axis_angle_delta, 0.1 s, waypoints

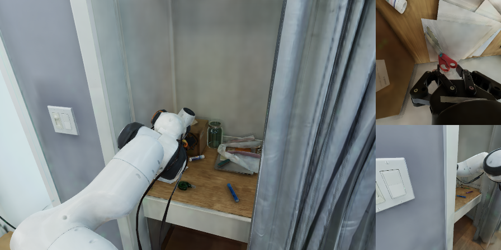R 709 397 68, -9 50 -86, -99 -15 2, 54. Camera -82 -344 761, 74 52 -42, 57 -82 -2

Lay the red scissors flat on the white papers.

position: 1.8 -1.1 -0.5; rotation: -0.11 -0.57 -0.82 2.0; gripper: 1.4
